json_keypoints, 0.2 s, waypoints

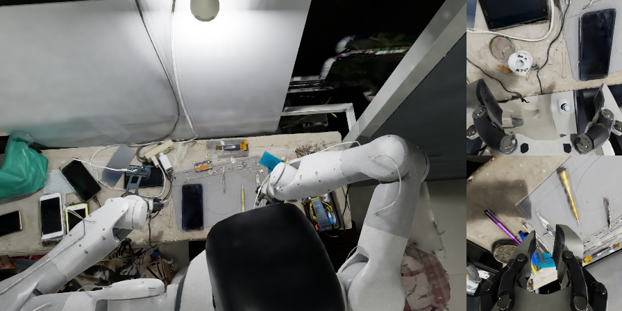R 300 -80 86, -1 24 -97, 49 85 20, 22. L 314 299 152, 34 -5 -94, -14 -99 0, 125. Camera 33 38 1364, 32 -2 -95, -8 -100 -1
{"right": {"points": [302.3, -108.5, 202.2, 290.1, -97.4, 81.5, 310.8, -61.7, 90.1]}, "left": {"points": [273.7, 304.5, 264.4, 303.9, 226.5, 151.7, 324.4, 370.5, 151.4]}}

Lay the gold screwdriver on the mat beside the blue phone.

{"right": {"points": [307.6, -74.6, 195.2, 297.8, -73.6, 73.9, 312.4, -35.6, 80.0]}, "left": {"points": [273.7, 304.6, 264.4, 304.0, 226.4, 151.8, 324.5, 370.9, 151.5]}}
